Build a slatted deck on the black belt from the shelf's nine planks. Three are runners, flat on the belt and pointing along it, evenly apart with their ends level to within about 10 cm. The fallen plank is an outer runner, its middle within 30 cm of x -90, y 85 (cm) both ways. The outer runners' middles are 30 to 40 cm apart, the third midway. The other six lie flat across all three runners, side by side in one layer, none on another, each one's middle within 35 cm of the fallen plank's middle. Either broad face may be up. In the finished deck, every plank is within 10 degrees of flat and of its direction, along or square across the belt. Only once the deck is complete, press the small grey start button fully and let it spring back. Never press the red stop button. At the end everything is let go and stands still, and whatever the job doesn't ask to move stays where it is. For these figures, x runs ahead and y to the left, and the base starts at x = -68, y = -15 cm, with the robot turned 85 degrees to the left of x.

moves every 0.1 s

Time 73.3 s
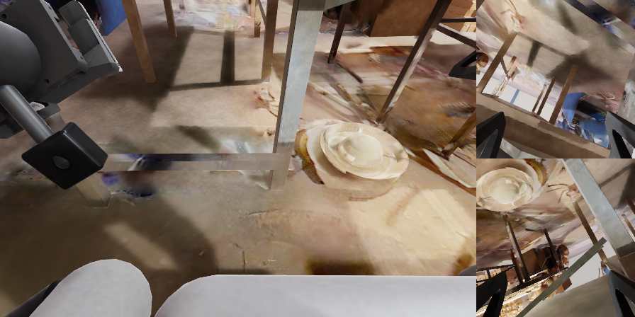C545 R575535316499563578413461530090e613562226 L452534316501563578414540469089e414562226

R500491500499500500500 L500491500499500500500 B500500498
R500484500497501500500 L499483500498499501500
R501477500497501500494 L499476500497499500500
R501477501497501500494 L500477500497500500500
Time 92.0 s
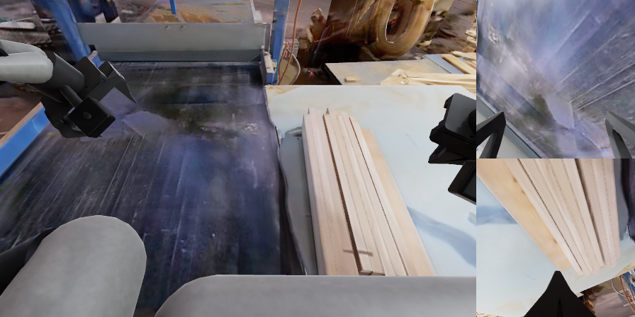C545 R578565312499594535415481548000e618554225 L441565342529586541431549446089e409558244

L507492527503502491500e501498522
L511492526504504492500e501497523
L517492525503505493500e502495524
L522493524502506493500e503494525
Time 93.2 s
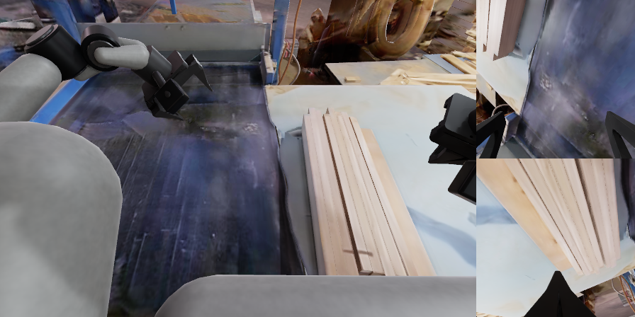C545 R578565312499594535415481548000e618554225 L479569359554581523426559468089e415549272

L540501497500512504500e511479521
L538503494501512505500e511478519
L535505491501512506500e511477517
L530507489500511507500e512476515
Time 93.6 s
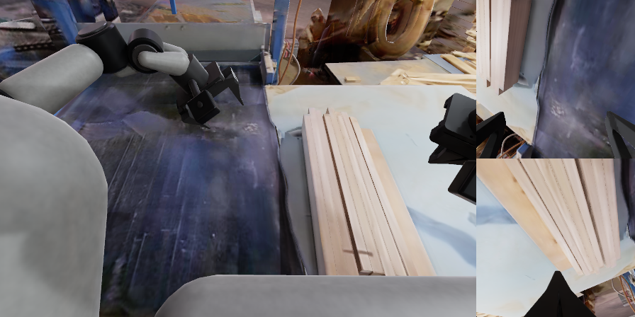C545 R578565312499594535415481548000e618554225 L495574355551585512417552481089e420541279

L526509487500511508500e512476513
L522510486501511509500e512477512
L517511486501510509500e512477510
L512512486500509509500e511478508
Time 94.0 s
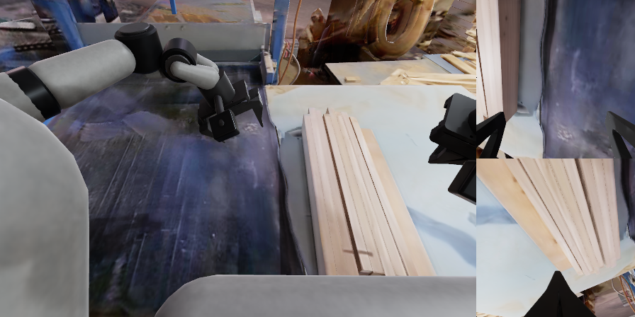C545 R578565312499594535415481548000e618554225 L503581347541591504409541493089e424533284

L507513487500508509500e511479507
L504512488501508509500e510480505
L501511488501507509500e509481504
L498510490501506509500e509482503
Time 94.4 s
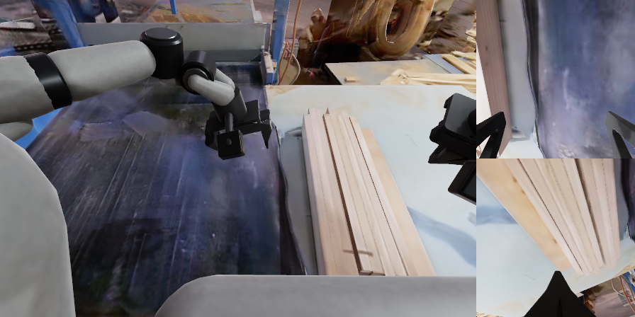C545 R578565312499594535415481548000e618554225 L505588340529596499404529504089e428526285

L496509492501505508500e508484502
L495508494501505507500e507487502
L495506496501504506500e506489501
L495505497500503504500e505490501
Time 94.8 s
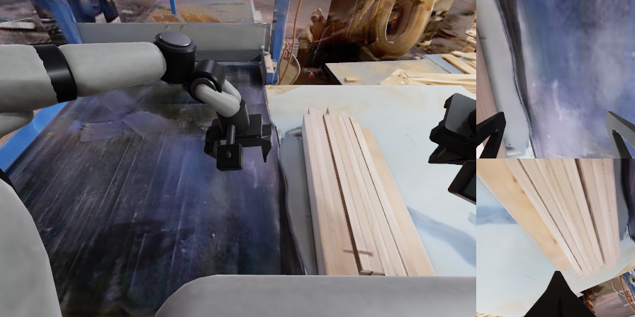C545 R578565312499594535415481548000e618554225 L504592337520598498403520510089e430522286

L495502498500502503500e503492500
L496500501e501495500
L497499502e501497500
L498500502
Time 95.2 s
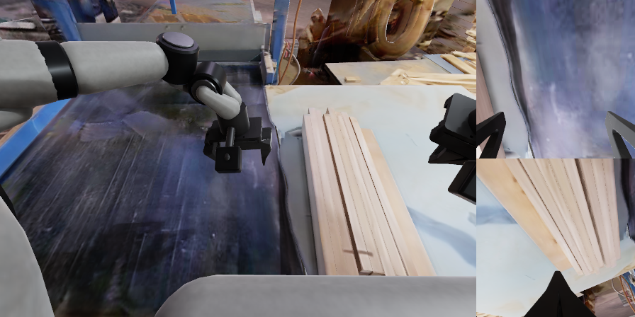C545 R578565312499594535415481548000e618554225 L503593336518598497402518512089e431520286

L498500502
L498499502
L498499502
L498499501
hold
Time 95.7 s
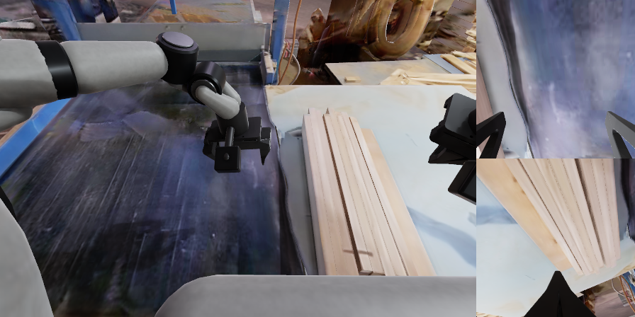C545 R578565312499594535415481548000e618554225 L503593336518598497402518511089e431520286

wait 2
Re500499500
R501499502500500501500e500500501
R502499504500501502500e501500502
R503498507501501503500e501500503
R504496509502502503500e501500504
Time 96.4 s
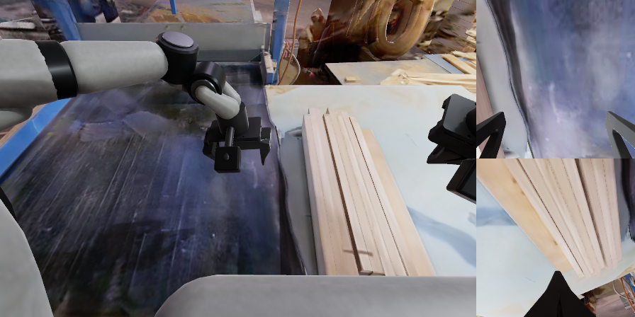C545 R578566313498594534415481549000e618554226 L503593336518598497402518511089e431520286

R504496512502502505500e502500505
R505494514502502506500e502500507
R506494516502502507500e502500508
R506493518503502507500e502500509
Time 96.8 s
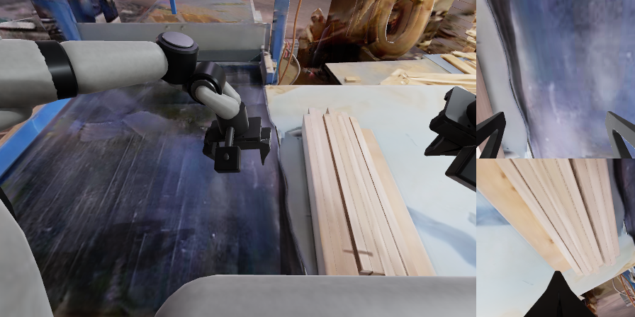C545 R580565318492593535418474551000e619555229 L503593336518598497402518511089e431520286

R507492520503503507500e503500510
R507492521503503508500e503500511
R507491522503503509500e503500512
R507491523503503509500e503500513
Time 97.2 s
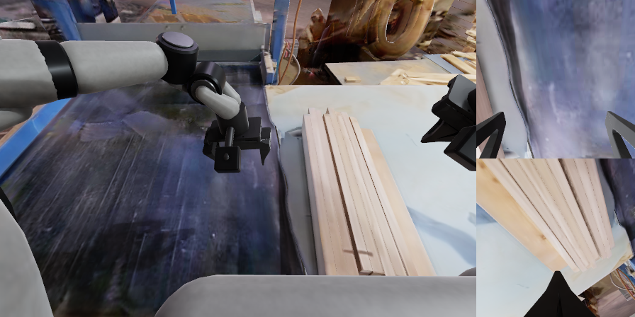C545 R582565326483592536423465553000e620555233 L503593336518598497402518511089e431520286

R507490525504503509500e503499514
R505490526504503510500e503499515
R504491526503502510500e502499516
R503490526503502510500e502497517
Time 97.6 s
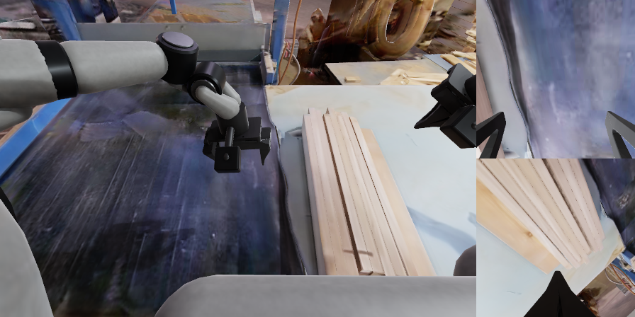C545 R583564335472588538429454554000e621555239 L503593336518598497402518511089e431520286

R501489527503502510500e502496517
R499491526503501510500e502496517
R497492526502501510500e501495518
R495490526502501510500e501494519
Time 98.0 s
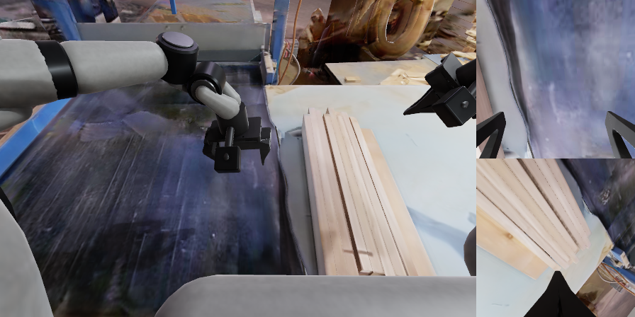C545 R582564345461583539437445554000e622554246 L503593336518598497402518511089e431520286

R491491526502500510500e500493519
R489491525502499509500e500492519
R486493523502499508500e499490519
R483492522502498508500e498489519
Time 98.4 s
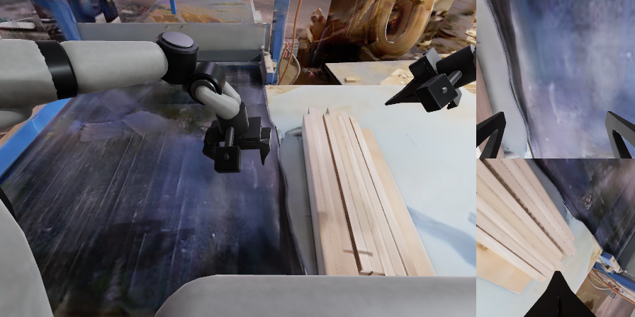C545 R576564353450578538443438554000e622551253 L503593336518598497402518511089e431520286

R481494520501498507500e498488519
R479495518500498506500e497487519
R476495515500497505500e496485518
R475497513500496504500e496484518
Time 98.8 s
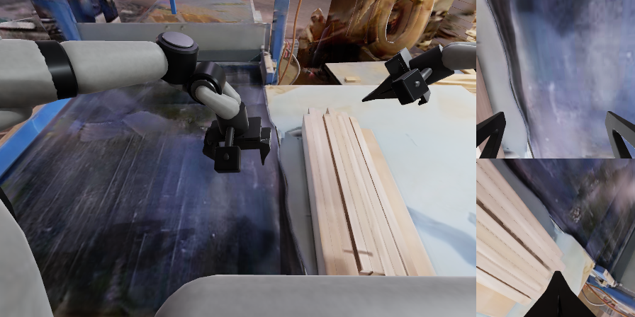C545 R567566359442575532445435553000e620546260 L503593336518598497402518511089e431520286

R474498511500496503500e495483517
R473499508500496502500e494482515
R472500505500496501500e494481514
R473503502499495500500e493481513
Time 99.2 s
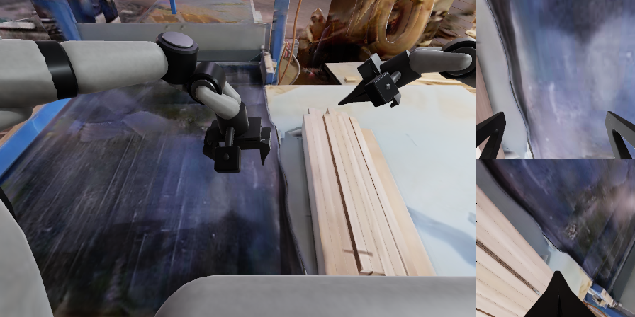C545 R555569360439575526443436551000e618540266 L503593336518598497402518511089e431520286

R475505500499495499500e493480512
R477506498500496498500e493479510
R478507494500495498500e493479508
R481509492499495497500e492480508
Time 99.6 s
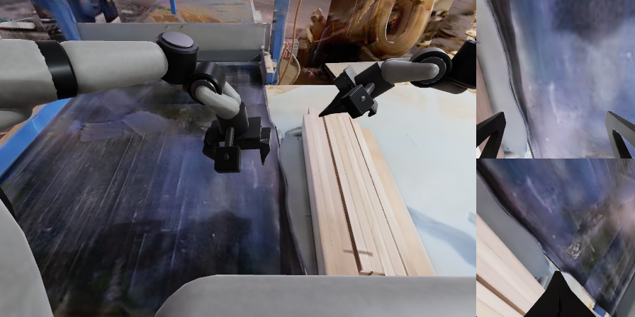C545 R546576356440578518437440549000e615532270 L503593336518598497402518511089e431520286

R486511492499496495500e492480507
R487511490500495495500e492479505
R490512489500496495500e492480504
R495513488499496494500e492480502
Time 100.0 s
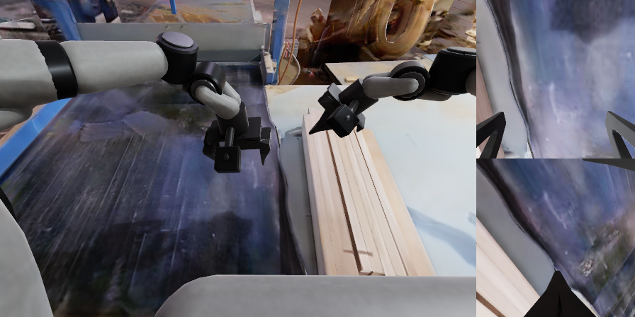C545 R541583350445583511429447547000e612525272 L503593336518598497402518511089e431520286

R497513488500496494500e492481502
R501512489500497494500e493482500
R503511488500497494500e493483500
R506511490500497493500e494484499
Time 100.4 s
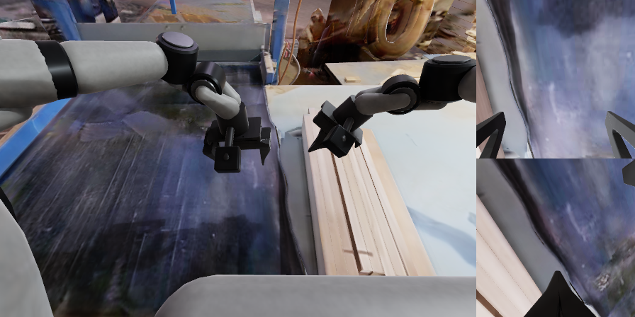C545 R542591344453588506422455545000e610519272 L503593336518598497402518511089e431520286

R507511490500497494500e494485499
R508509491501498495500e494486498
R509508491501498495500e495487497
R510506493501498495500e496489498
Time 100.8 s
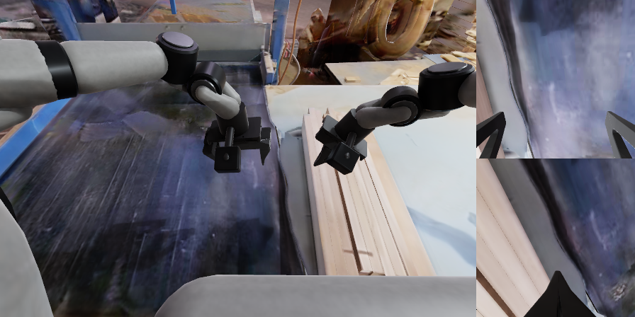C545 R545596338460592504417462542000e608514271 L503593336518598497402518511089e431520286

R509505495500499496500e496490499
R508505496500499496500e496492499
R506503497e497493499
R505501499501500499500e498495499
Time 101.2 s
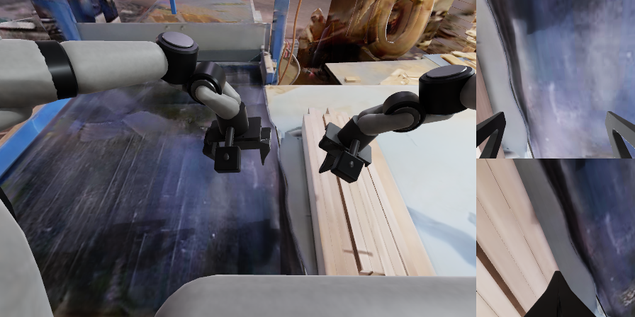C545 R548599336465594503415467541000e607512270 L503593336518598497402518511089e431520286

R504500500e499496499
R502499502e499498500
R501499502
R501499502
R501499502
